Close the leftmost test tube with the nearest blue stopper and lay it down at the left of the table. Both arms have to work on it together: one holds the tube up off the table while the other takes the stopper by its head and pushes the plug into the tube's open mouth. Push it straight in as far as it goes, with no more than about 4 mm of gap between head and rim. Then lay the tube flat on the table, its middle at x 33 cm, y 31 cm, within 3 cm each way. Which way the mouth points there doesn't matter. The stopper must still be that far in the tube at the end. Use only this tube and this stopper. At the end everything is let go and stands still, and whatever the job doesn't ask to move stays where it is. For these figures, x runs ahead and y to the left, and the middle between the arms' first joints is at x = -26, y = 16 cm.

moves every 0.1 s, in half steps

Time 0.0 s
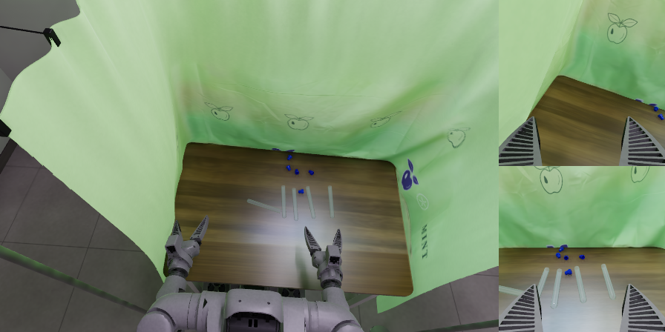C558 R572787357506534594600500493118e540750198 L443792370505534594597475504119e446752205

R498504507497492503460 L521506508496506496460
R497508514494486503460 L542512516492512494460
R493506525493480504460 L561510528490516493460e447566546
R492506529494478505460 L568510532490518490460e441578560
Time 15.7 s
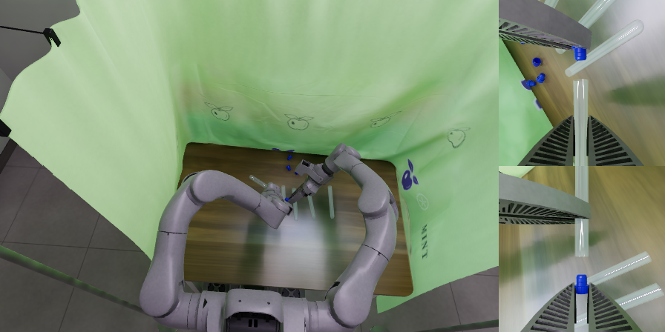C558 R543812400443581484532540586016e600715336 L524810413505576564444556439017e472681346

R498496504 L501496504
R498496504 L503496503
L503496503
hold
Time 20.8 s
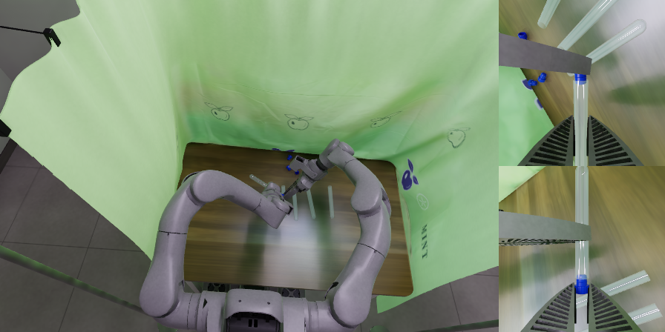C558 R537810404443581484531539587016e596715339 L524810414505576565444556439017e472681346

R490496504
R491496503
R490496504
R487494507500502503490
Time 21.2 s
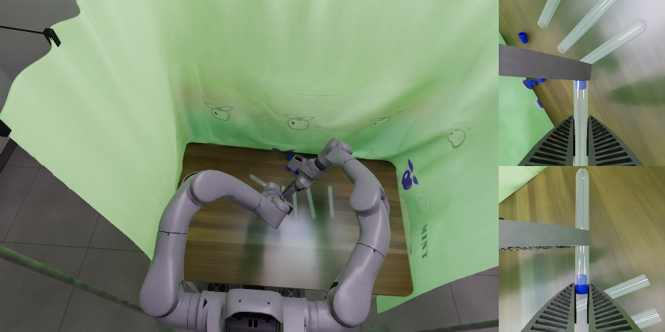C558 R536809405443581485531539587016e595715339 L524810414505576565444556439017e472681346

R487494507
R486494505
R484494507
R487494507
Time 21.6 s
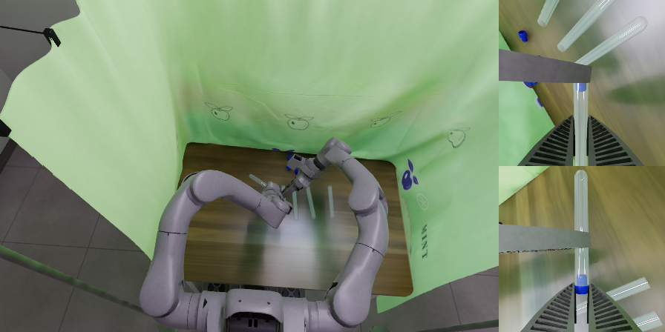C558 R535809406443581485532539586016e594715340 L523809414505576565444556439017e472681346

R490494504 L503502497
R491496503 L504502496
R491496503 L504502496
R491496503 L504502496
R491496503 L504502496
R491496503 L504502496
R491494503 L504502496
R494496500500500503520 L504502496
R499498499500500503520 L504502496
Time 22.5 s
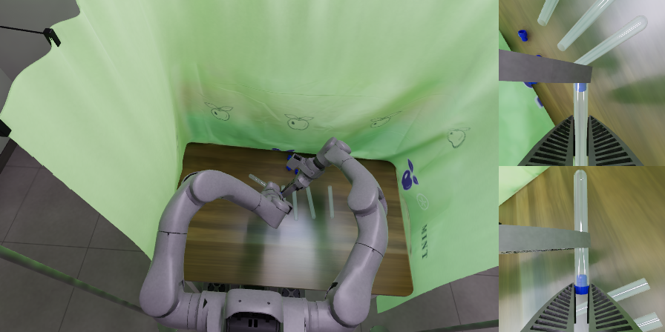C558 R534809406442580485531539587024e594715340 L524809414505576565444556439017e472681346

R509488497500500503518 L492504500496502501490e509478486
R526484495 L472508505490500504490e503468483
R538476497501502499500 L449506510483500505490
R548472496 L436506516479500506490
